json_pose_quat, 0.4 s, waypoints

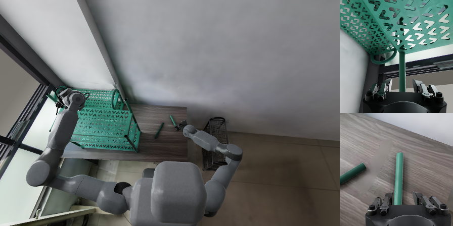R 619 -86 62, 52 27 -81, 49 -87 2, 42. L 513 698 577, 31 72 -62, -92 40 0, 46. Camera 25 -3 1383, 48 0 -88, 4 -100 2
{"right": {"position": [0.619, -0.086, 0.062], "rotation": [0.066, -0.921, -0.243, -0.297], "gripper": 0.042}, "left": {"position": [0.513, 0.698, 0.577], "rotation": [0.366, -0.493, 0.751, 0.241], "gripper": 0.046}}

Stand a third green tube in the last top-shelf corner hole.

{"right": {"position": [0.664, -0.054, 0.014], "rotation": [0.071, -0.924, -0.207, -0.313]}, "left": {"rotation": [0.366, -0.493, 0.752, 0.241]}}
